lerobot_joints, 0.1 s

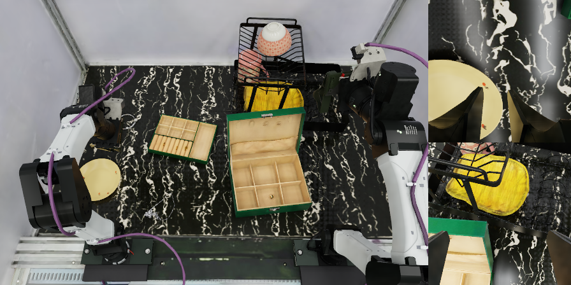R joints -2 61 73 -34 -15 -2, 325 -273 346, 90 23 -37, 23 -97 -5, 84. L joints 8 87 62 -45 6 13, 304 341 101, 35 -5 -94, -11 -99 1, 21. Camera -173 8 942, 51 2 -86, 1 -100 -2
{"right_j1.pos": -1.9, "right_j2.pos": 60.7, "right_j3.pos": 72.7, "right_j4.pos": -34.2, "right_j5.pos": -15.0, "right_j6.pos": -2.3, "right_grip.pos": 100, "left_j1.pos": 7.7, "left_j2.pos": 87.3, "left_j3.pos": 62.0, "left_j4.pos": -44.6, "left_j5.pos": 5.9, "left_j6.pos": 13.0, "left_grip.pos": 26}

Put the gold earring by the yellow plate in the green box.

{"right_j1.pos": -1.9, "right_j2.pos": 60.7, "right_j3.pos": 72.7, "right_j4.pos": -34.2, "right_j5.pos": -15.0, "right_j6.pos": -2.3, "right_grip.pos": 100, "left_j1.pos": 18.8, "left_j2.pos": 97.2, "left_j3.pos": 70.5, "left_j4.pos": -41.7, "left_j5.pos": 10.4, "left_j6.pos": 23.1, "left_grip.pos": 25}
